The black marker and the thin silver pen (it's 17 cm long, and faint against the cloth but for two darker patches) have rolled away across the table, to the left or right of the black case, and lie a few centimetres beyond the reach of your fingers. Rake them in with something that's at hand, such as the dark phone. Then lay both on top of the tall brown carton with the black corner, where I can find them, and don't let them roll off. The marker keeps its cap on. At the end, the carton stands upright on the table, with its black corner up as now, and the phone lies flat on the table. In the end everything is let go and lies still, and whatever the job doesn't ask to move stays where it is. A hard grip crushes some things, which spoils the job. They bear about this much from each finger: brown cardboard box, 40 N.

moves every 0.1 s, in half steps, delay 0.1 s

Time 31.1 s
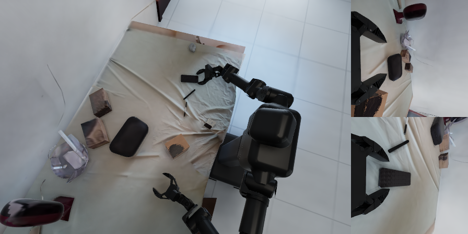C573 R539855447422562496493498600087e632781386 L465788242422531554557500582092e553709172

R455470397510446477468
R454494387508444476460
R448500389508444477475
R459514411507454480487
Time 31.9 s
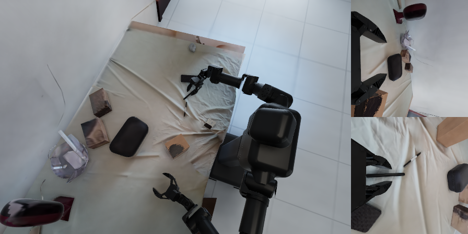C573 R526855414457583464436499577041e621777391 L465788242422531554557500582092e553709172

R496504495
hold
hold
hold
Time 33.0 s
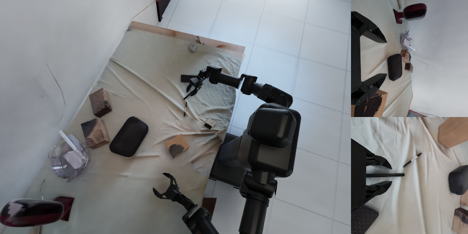C573 R525856413458583463434500575041e619776391 L465788242422531554557500582092e553709172

R499512498
R498514501
R501512502
R501510502
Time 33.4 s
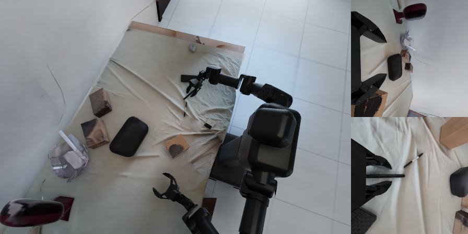C573 R525859412459583462433500574041e617776390 L465788242422531554557500582092e553709172

R498512501
R498514501
R498514501
R500500500
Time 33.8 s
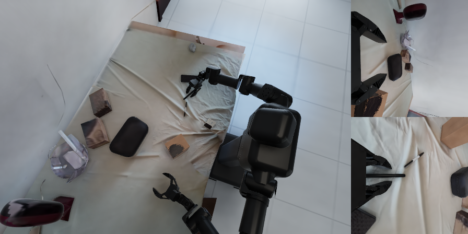C573 R525861412458583462433500574041e616776390 L465788242422531554557500582092e553709172

R500500500500500500500
hold
hold
R501498502500500500494
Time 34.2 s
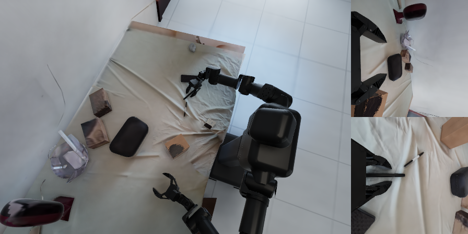C573 R524861412458582462432499574041e615776390 L465788242422531554557500582092e553709172

R501494502500500500494
R501496502500500500461
R501498502500500500464
R503498501500502500475
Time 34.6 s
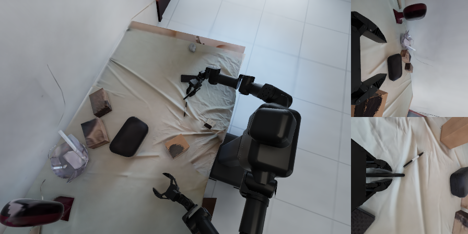C573 R524860412458582462432499573019e615776390 L465788242422531554557500582092e553709172

R503500501500502500489
R501500502500500500489
R501500504500500500489
hold
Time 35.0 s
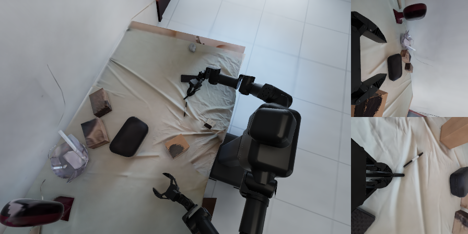C573 R524860412458582462432499574012e616776390 L465788242422531554557500582092e553709172

hold
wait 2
R499486498
R499470498
R495432487
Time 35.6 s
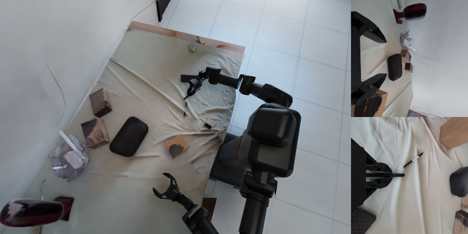C573 R525859412458583462433500574012e617776391 L465788242422531554557500582092e553709172

R492404475
R485386450501494504490
R484382431501492502490
R481390413501488502490
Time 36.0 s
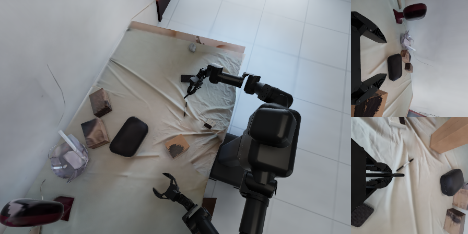C573 R524843407459583462432500574012e625776392 L465788242422531554557500582092e553709172

R478398405501486504490
R477412393501486502490
R475416387501486502490
R473422377501486502490
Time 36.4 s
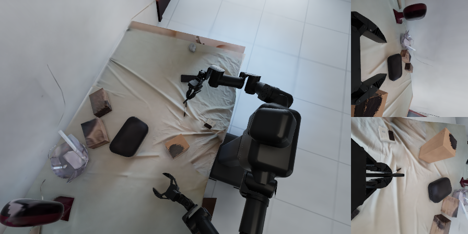C573 R520820386463583459426501568012e624776392 L465788242422531554557500582092e553709172

R473428375501486502490
R473436371501486502490
R473442371501486502490
R474448366499484503490
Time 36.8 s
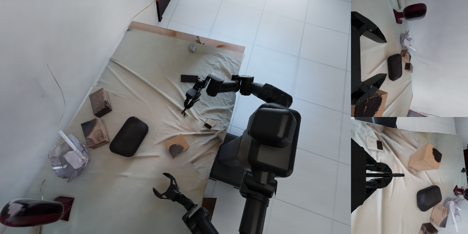C573 R515807361467583456421501561012e614776389 L465788242422531554557500582092e553709172

R474452366501486502490
R474458366501486502490e415478475
R472462363501484502490e414474467
R474472366501486502490
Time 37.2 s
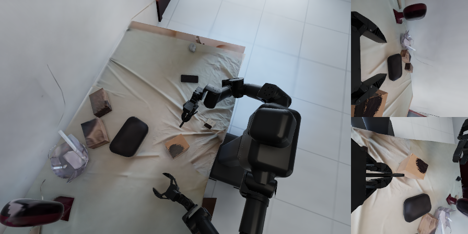C573 R510799333470583453416501554012e599774383 L465788242422531554557500582092e553709172

R475482364501486502490
R474498366503488501490
R474508366503488501490
R481528396500490500490
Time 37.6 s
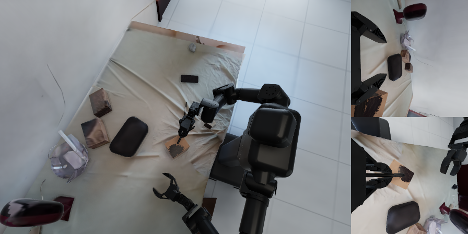C573 R505796305474583450411500546012e584772370 L465788242422531554557500582092e553709172

R486540426500492500490
R494542464e498506477
R500532483501496497490e502502495
R496516501
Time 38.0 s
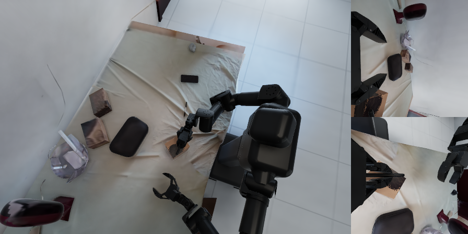C573 R503803292477583449409500542012e581773360 L465788242422531554557500582092e553709172

R497506499
hold
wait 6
R501504502
R501510504500496500490
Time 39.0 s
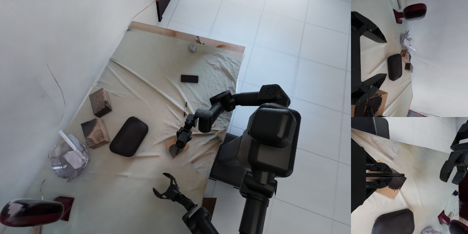C573 R502805292477583450409500541012e581773360 L465788242422531554557500582092e553709172

R501510504
R500510506
R499512503
R500514504
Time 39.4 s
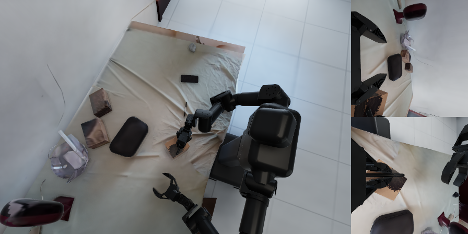C573 R503806292478583449408500539012e582774360 L465788242422531554557500582092e553709172

R501514502e503498512
R499514503e501498513
R498512505
R500516504
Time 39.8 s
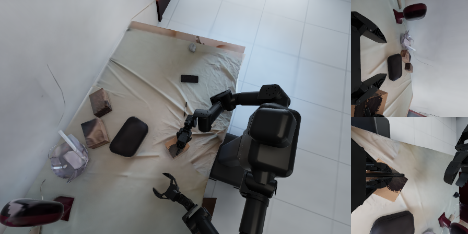C573 R503809292478583449408500539012e582774361 L465788242422531554557500582092e553709172

R500500500
R500500500500500500490
R500500500
hold
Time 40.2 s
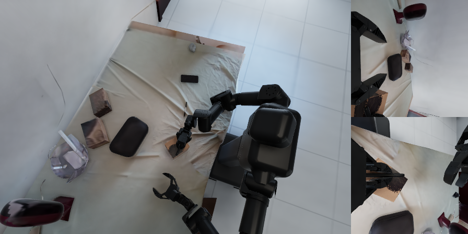C573 R502809291478583449408499539012e582774361 L465788242422531554557500582092e553709172

hold
hold
R501502502500500500515
R501500502500500500515
R501500502500500500512
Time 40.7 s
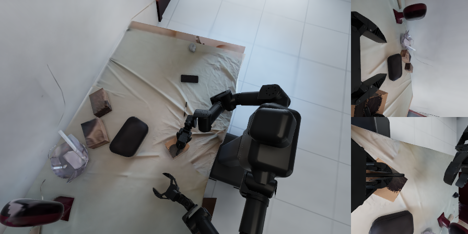C573 R502809291478583449408499539013e583774361 L465788242422531554557500582092e553709172

R501502502500500500505
hold
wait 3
R500484500
R501470502
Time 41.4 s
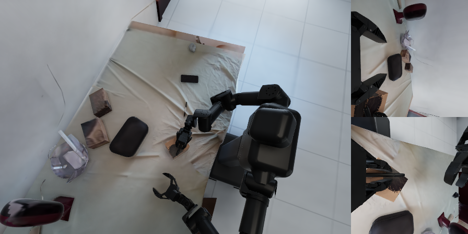C573 R503809292478583449408499539025e582774362 L465788242422531554557500582092e553709172

R500436515
R501410530
R504430571503496503505
R510462608503494501505
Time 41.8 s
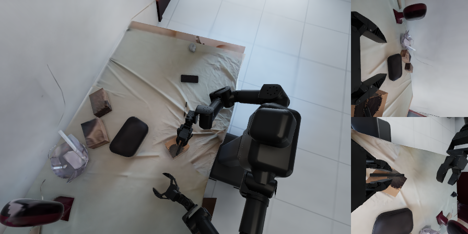C573 R504797297479583449407500538026e580769367 L465788242422531554557500582092e553709172

R513512626504494500508
R514540619504492500505
R520566612503492497508
R516572612504494499506
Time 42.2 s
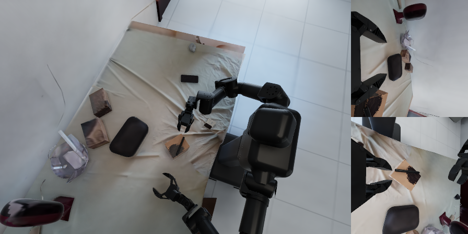C573 R507801321483585450405499532033e590768383 L465788242422531554557500582092e553709172

R516582607504496499506
R517586605504496499500
R517590603503494497500
R514590602503494497500
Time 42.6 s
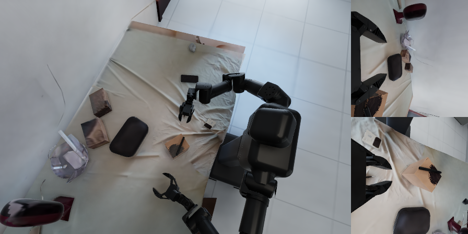C573 R511817342486586451403499526040e602769392 L465788242422531554557500582092e553709172

R515594599504494499500
R516596597504494499500
R516600595505494496500
R515602593505494496500
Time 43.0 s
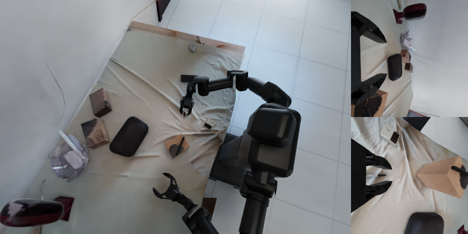C573 R514837362489587452402499520040e606769394 L465788242422531554557500582092e553709172

R509586574503496497500
R507572557503498497500
R502546532
R501530519502498499500
